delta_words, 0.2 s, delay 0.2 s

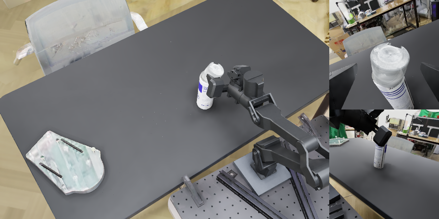R 187 1057 850, -49 27 83, 85 34 39, 86. Camera 1261, 0 83 56, 100 0 0

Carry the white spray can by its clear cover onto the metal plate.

R left 7 down 7 away 9 tipaway 0
